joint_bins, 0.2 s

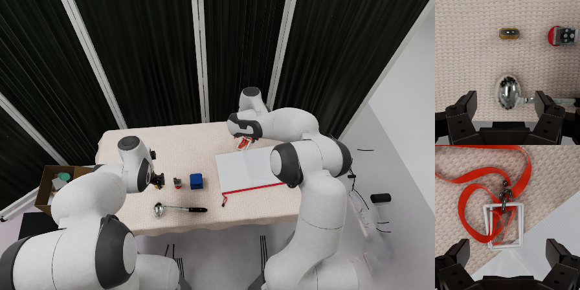R joints -3 38 15 -98 -14 135 4, 665 -125 82, 2 -1 -100, -49 -87 0, 80. L joints -2 -18 10 -162 5 144 -48, 358 293 152, -1 0 -100, 11 -99 0, 62. Camera -105 11 1156, 56 0 -83, 0 -100 0

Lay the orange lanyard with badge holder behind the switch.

128 129 128 129 127 128 127 240 128 128 128 128 128 128 128 185
